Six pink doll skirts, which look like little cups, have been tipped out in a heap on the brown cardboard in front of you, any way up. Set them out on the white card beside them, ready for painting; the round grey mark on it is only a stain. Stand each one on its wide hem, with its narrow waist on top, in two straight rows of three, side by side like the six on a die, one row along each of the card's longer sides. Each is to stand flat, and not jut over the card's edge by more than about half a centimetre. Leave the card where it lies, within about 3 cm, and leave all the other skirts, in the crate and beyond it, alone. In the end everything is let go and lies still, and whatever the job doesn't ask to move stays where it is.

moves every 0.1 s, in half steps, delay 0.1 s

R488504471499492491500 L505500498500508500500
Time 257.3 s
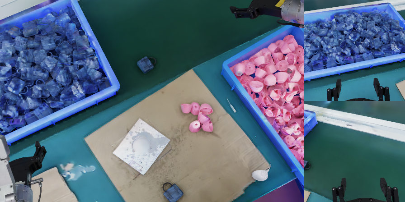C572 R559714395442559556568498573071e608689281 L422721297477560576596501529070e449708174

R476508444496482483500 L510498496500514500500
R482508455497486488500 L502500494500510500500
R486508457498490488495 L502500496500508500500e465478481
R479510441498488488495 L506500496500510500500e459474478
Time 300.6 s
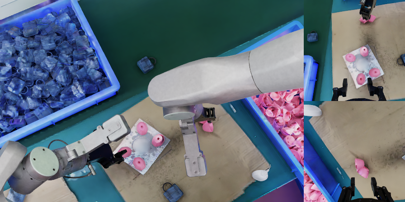C572 R531732317530595508405530495034e574621312 L478725301552577538552507415044e407665208

R500510496502500494500 L492494503501490492500
R500510496502500494500 L493496501501490492500
R502510496504500491500e465496496 L494492504503486488500e502518475
R502508496503500493500e467492495 L493498501501488492500e503516477
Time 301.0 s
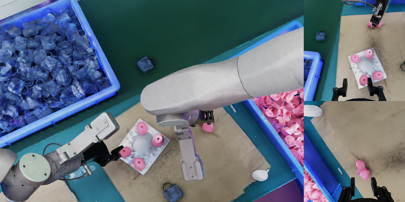C572 R532734316535593510407536495034e569622312 L476723303553572544560505420044e406667203

R499508502505498493500 L496498500502488490500
R501508503506500492500 L495494502503486488500
R503512499505500489500 L492496503504482486500
R503514499505500489500 L494496504504482486500
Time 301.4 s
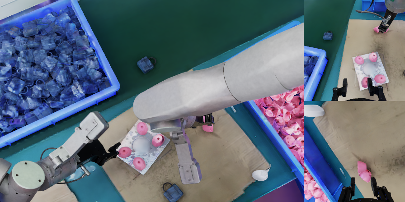C572 R532736316541590513409542496034e563622312 L474722304553567552568503427044e406669199

R501510498502500494500 L498500499501490492500
R499504497
hold
hold
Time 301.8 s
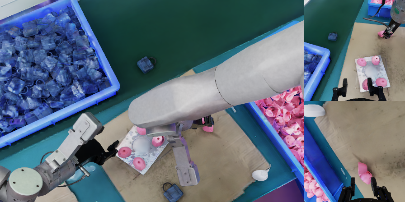C572 R532737316544589515411545496034e560623311 L473722304552564556573500431044e407670196

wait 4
R507522503 L508496501502504496500
R517542507 L514494502501506492500
R524546506 L517494505499508491500
R522540505 L519494506499508491500
R517530505 L519494506500508489500
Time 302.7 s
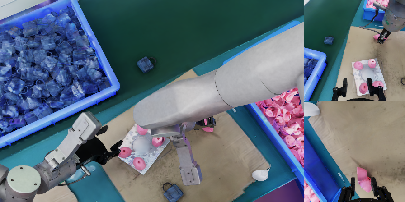C572 R535744317543589515410544497034e560627312 L476720304558561554569497428044e407671197

R514524504 L520496504500508489500
R508516501500500500493 L520496504499508491500
R506510500500500500493e511518505 L522494505499508491500
R504504502500500500486e512514503 L522494505500508489500
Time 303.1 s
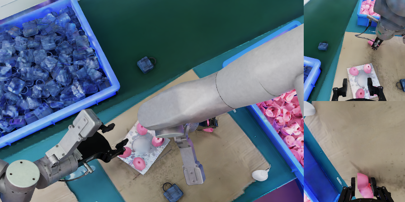C572 R537748317544589515410544497032e560629312 L479719305564557551566493425044e408672199

R501502498500502500486 L520496504500510489500
R500500500500500500486 L520498504499510491500
R500500500500500500488 L519498506499508491500
R498496499500500500493 L522498505500508489500
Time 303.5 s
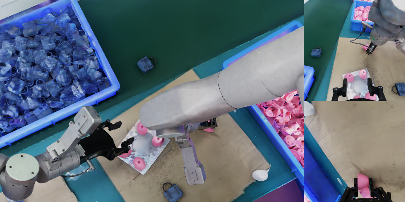C572 R538748318544589515411545497021e562631313 L484718306572552546559488421044e409674202

R498492499500500500493 L522498505500508489500
R500478500500500500493 L523500503499508491500
R500466500 L523500503499508491500
R488450497495500513490 L523500503499508491500
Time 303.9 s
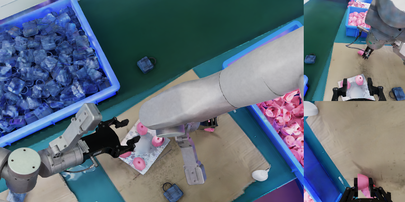C572 R538746317544589515411545497021e564629313 L488717307578546542554484417044e410675205

R478438495487498525490 L520500504500508489500
R463438495484500532490 L521500502500510489500
R451446492484500532490 L521502502499510491500
R446458488484500532490 L523504503499508491500
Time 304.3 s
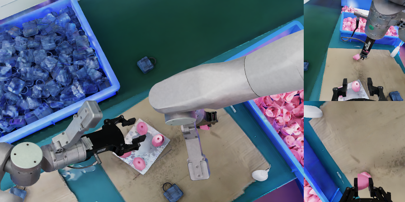C572 R532735315529596506405529492021e574622313 L492717307583541537548481414044e412677208

R446466488484500532490 L522502505499508491500
R453474489484500532490 L523504503500508489500
R457480488485500531490 L523504501500508489500
R465484490485500531490 L522506500499508491500
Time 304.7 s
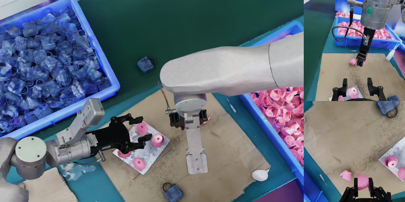C572 R522729313506600495401506490021e584621312 L496717308588534533542479412044e415679212

R469488491484500532490e556528496 L522506500499510491500
R474492494482502532490e559532494 L522508500500510489500
R480494491481502529490 L521508502499508491500
R490496498490502518490 L514508502498504495500
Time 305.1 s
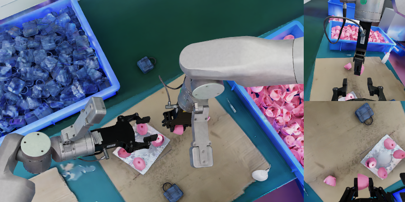C572 R515727311484597483402482490021e594625311 L499718308592528528535476409044e418682216

R491496501490500518490 L515506500499506493500
R486496496487500525490 L516506498499508491500
R494498500490502518490 L513506499500504496500
R496498498490502518490 L511506500500504496500
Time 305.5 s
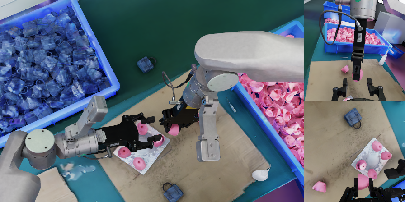C572 R512726310470592476406467492021e600628309 L502719308594524524530474408044e421683219

R487494499486500527490 L512506498499508491500
R491496501483500530490 L513510499498510488500
R493498501483500530490 L514510502499508491500
R497500501490502518490 L511508500500504496500
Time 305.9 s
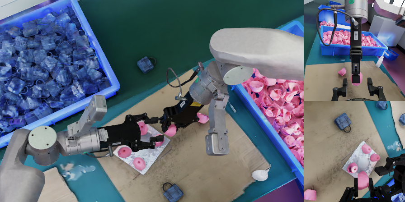C572 R509724309454582467414449495021e604632308 L504720308596518519524473407044e423685221

R502504501 L505504498
hold
hold
hold
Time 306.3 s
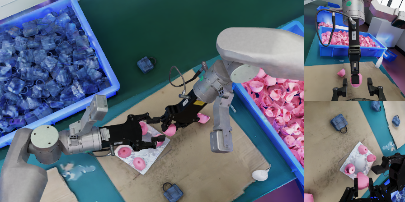C572 R509725310449579465416445497021e606634307 L505720308597517519523473406044e425686222

L513512501
L524522504
L527522503
L523518501
L514512502500502500493
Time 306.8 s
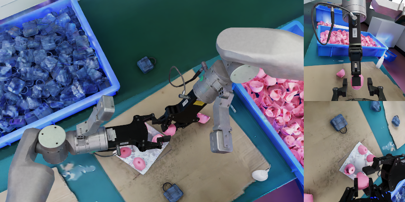C572 R509724310449579465416445497021e606634307 L508723309597517518522473406044e427687224

L511508500500502500493
L504504500499500502486
L503502499501500503486e496492505
L501502498500502500486e496492505
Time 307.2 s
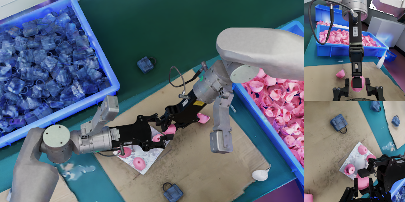C572 R509724309449579465416445497021e606634307 L510725309597517518522472406032e428688225

L498500499500502500486
R502500501500500500514 L500502500499500502486
R502502501499500497514 L500502500499500502493
R502500501498500499511 L500500500500500500493
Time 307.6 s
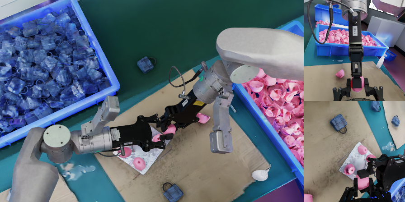C572 R509724309449579465416445497026e606634307 L510725309597517517522472406028e428687225

L500500500500500500493
hold
hold
hold
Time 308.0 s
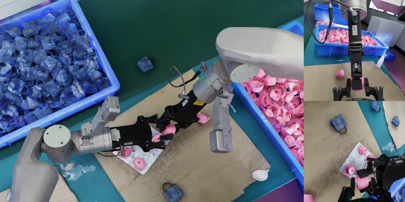C572 R509724309449579465416445497033e606633307 L510725309597517517522472406028e428687225

R507490505 L493508497
R515480511 L488518493
R529472523500504494500 L482526490497494512490
R541470532498508488500 L481530490494490524490
R546482539497510486500 L479522489494490526490
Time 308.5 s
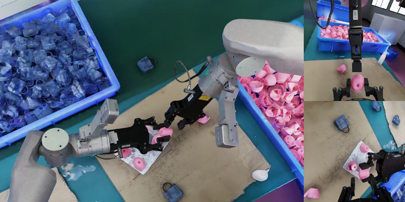C572 R514721312452580464415448499033e608632306 L508729308595523520526473407028e426686223

R549498544497512486500 L476518490494490526490
R549514543497512486506 L473514491494490526490
R548520540497512486506 L473512493493490527490
R546528535497512486507e504514500 L471510496495490528490
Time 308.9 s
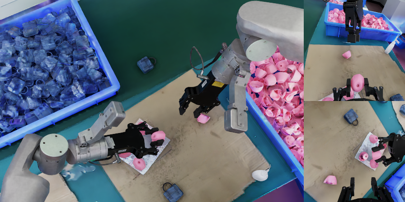C572 R523721320457584466410457507036e610630305 L503733307588541525538473411028e420682219

R542530533497512486500e499516502 L470506498495490526490
R535532526495512485500 L470504500495490526490
R530530521495510485500 L469504502493490527490
R524528515495510485500 L470502505493490527490
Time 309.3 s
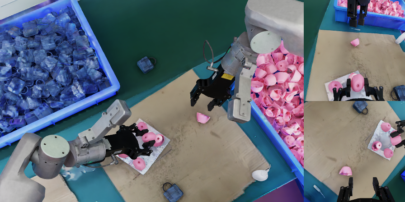C572 R531727326463587467407467515041e610632305 L497735306576558529550478416028e416678217

R521528513495512485500 L469502506495490526490
R516524509495510485506 L474504506495490526490
R513522505495510485506 L476504505495490526490
R506514502498506490500 L490500504497496516490
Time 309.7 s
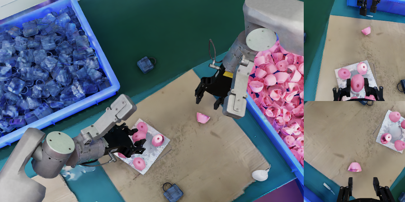C572 R535732329470590467406477524045e607632306 L490736307561573532560484422028e415675218

R504512502498506490500 L495502502497496516490
R506514502497508488500 L490508502495492522490
R504512500498506490500 L497502501496494514490
R503512499498506490500 L501502503496494514490
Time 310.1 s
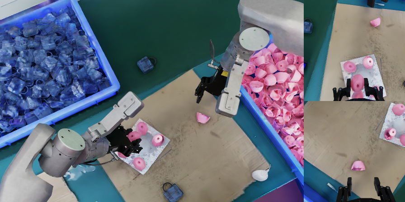C572 R536734329475591467406484529047e604632308 L488737308549581532565490425028e415674221

R503512499495508487500 L494510504495490522490
R502514496495510485500 L504508502494492526490
R500514496495510485500e484510506 L506508500494492524490
R500508496498504490500e492510503 L508504501497494512490
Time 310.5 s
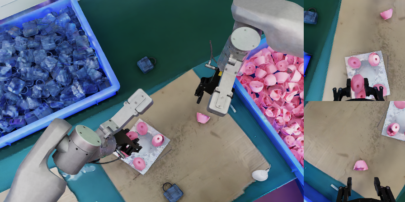C572 R537736329481592466407494536047e601633309 L486740308532589531571499430028e418676224

R496504498 L509500499e502494510
Le495488507
L495500502
hold
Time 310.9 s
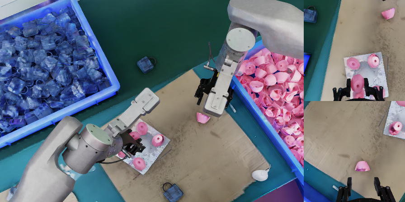C572 R537737329483592466407497537047e600634309 L487740308530590531573500431028e420676227

hold
hold
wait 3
R495522491 L500520500504500495490
R490544483 L501538498509500489490
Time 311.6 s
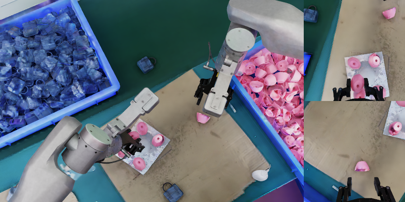C572 R537738329483593466407496536047e600635310 L487740309530590532573500431028e420676226

R492550477 L497546492503500493490
R496546479 L497540492e496496498
R497534486 L501524498e499488508
R498524488 L500514500
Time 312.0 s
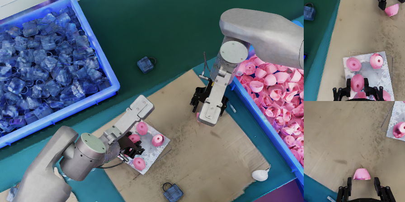C572 R535745326483593466407496536047e598638310 L487747308534587534573499431028e419677223

R499516493500500500493 L499506502500502500514
R500512496500500500493 L502504501500502500510
R502506496498500499486 L502502501502500501507
R501502498498502499486
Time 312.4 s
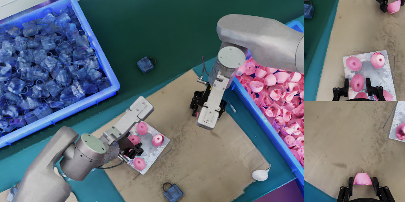C572 R534749325483592466407496536040e597639311 L487749308534588534572499431037e418676224

R501502498500500500486 L504494500e498490506
R503502499500500500486 L503490499e496484509
R501498498500500500493 L499476502
R501494498500500500493 L499464502
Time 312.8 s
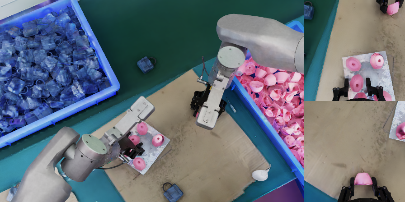C572 R534749325483592466407496537035e596639311 L487748308534587534573499431037e418675225

R501478498500500500493 L502452501498494490500
R500466500 L502444501498488480500
R490446498495510511490e541490485 L499444502498484473500
R481434494491520522490e560494476 L503446499498484473500e479490472
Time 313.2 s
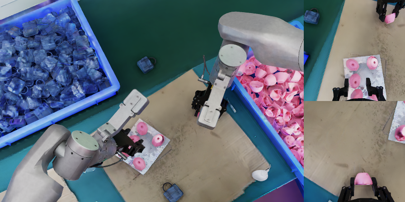C572 R534744324482592465407496537035e599637310 L488738308540585535576491435037e416673222

R475434487491526527490 L505446498498484473500e480488474
R469440480489524526490 L503446497498486475500
R458442476489524526490 L505446498498484475500
R456448477491524527490 L508446497498484475500
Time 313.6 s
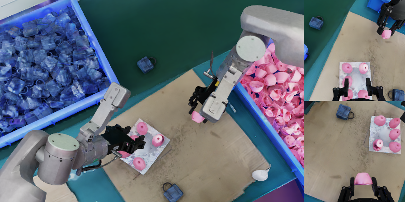C572 R528732320461584463416485553035e610637305 L489728307552576538579474445037e412672217

R457454473491524527490 L513446495498486473500
R461458475489524526490 L515448495498486473500
R464466476488522523490 L517456496496484474500
R467472480488522523490 L520460498496484474500e495504481
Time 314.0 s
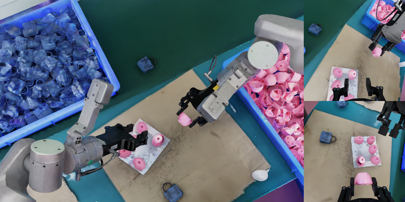C572 R520724316442574465429475566035e616637301 L491718307560568542578460453037e411673212

R473478482489524526490 L524468499498484473500e497506481
R477480482489524526490e533518473 L522476500498486475500
R483484484488522523490 L522488499496486474500
R485488485488522523490 L523492503496486474500
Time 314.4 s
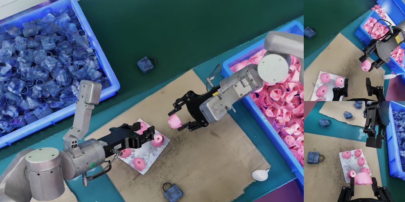C572 R513718313423558472448469580035e622639297 L496711307568555549573442464037e411675207

R493496491492514514490 L516498498498492484500
R494496489491514516490 L513500499498490484500
R490490493490518519490 L514498502498488480500
R496498490490514513490 L512504498496492483500
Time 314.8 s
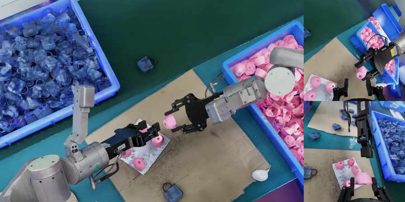C572 R511716312413545479463468587035e625641294 L499710308570546554567432471037e412679204

R495498491492514514490 L512504498497492481500
R492494494491520522490 L512502503497486477500
R493496491488522523490 L513506501496484474500
R494500489486522522490 L515506500496486472500
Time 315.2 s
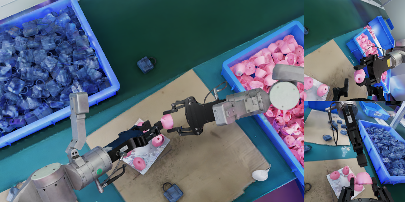C572 R509714312406532489478469593035e626643293 L501710308571537559559422478037e414682201

R495500491490514513490 L512502498497492481500
R499506491494504504490 L506504496498498495500
hold
hold
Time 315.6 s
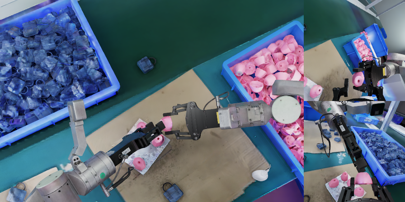C572 R508714310403524495488473595035e626645292 L502711308572531562552416482037e415685199

hold
hold
L514504504501498498500
L524512506502496496500
L529516504
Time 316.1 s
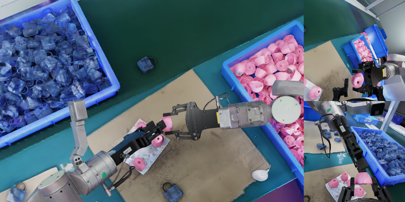C572 R508714310403524495488473596035e626645292 L503711309571530563552416482037e416686199

L524516504
L516510504500500500493
L510508502500500500493
L506504500498500499486
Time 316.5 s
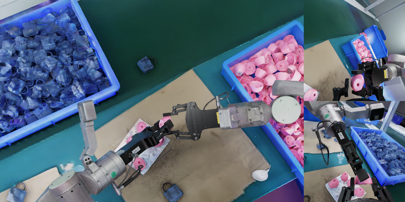C572 R508714310403524495488473596035e626645292 L507713310571529564551416482034e418688201

L504502500498502499486
L503502499500502500486
L500502500500500500486
R500498500502500501515 L501502498500500500493
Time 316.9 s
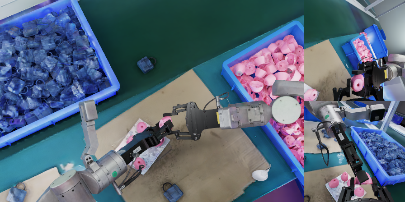C572 R508715310403524495488473596035e626645292 L508714310571529564551416482028e418688201

R500498500502500501515 L501500498500500500493
R500500500500500500512 L501500498500500500493
hold
hold
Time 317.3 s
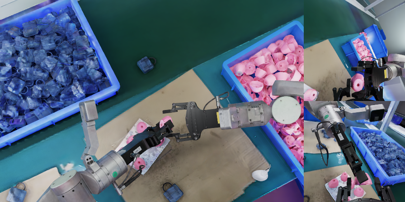C572 R508714310403524495489472595049e626645292 L508713310571529564551416482028e418688201

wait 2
R513496499 L490496498
R526494500 L481490494
R529492504 L472488490504512510490
R524494504 L470488489509522521490
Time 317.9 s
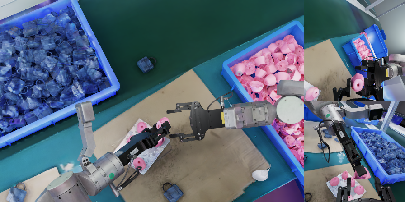C572 R511714310403524495488473595049e628644291 L506713308572530562552417481028e417687200

R521494502 L466496494511524526490
R520494500 L471506492509524525490
R520494500 L476518490509524525490
R521494502 L482524492509524525490
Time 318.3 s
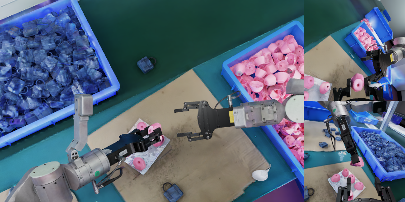C572 R515713310403524495488472595049e630643288 L501714305576540551560428466028e413681203

R521494502 L488528493509526525490
R521494502 L494528493509526525490
R521494502 L498528495509526525490
R521492502 L499528493510526524490
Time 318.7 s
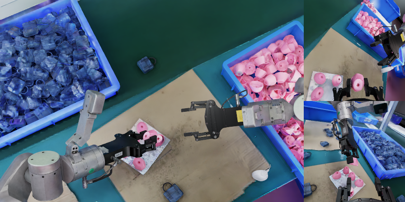C572 R519712311403524495488472595049e632642286 L498719303576550542565441452028e412678207

R521492502 L500528496510526524490e505492530
R521494502 L500530494509526525490e508492534
R519494501 L504528495507526525490
R520494504 L504528495507526525490
